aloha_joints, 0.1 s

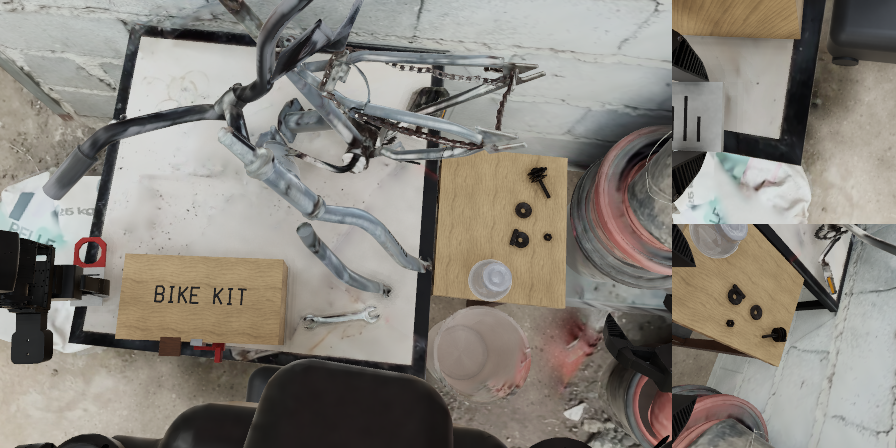R joints 35 -9 -56 -139 -4 41 73, 267 -444 171, 76 31 -58, 39 -92 1, 94. L joints 102 80 80 -111 -60 -59 -33, 211 474 44, 0 0 -100, -12 99 0, 58. Camera 155 13 1051, 22 2 -98, 9 -100 0
[1.788, 1.389, 1.405, -1.930, -1.053, -1.023, -0.571, 0.61, 0.618, -0.153, -0.986, -2.421, -0.063, 0.714, 1.266, 1.00]

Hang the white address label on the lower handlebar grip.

[1.766, 1.371, 1.404, -1.928, -1.069, -1.031, -0.537, 0.18, 0.618, -0.153, -0.986, -2.421, -0.063, 0.714, 1.266, 1.00]
